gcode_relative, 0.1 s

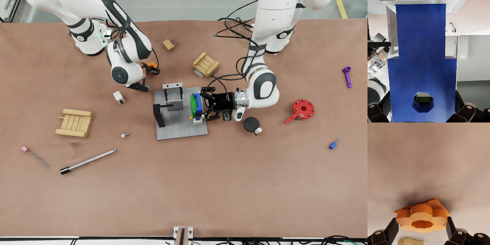R 170 -173 22, -62 17 -76, -27 -96 0, 74. L 473 55 179, 11 -99 -1, 99 11 1, 89. Camera 827 30 932, -34 -2 -94, 0 100 -2

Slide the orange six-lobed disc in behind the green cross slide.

T1 G91 G1 X0.0 Y0.0 Z0.0 A0.0 B0.0 C0.0 S33.9
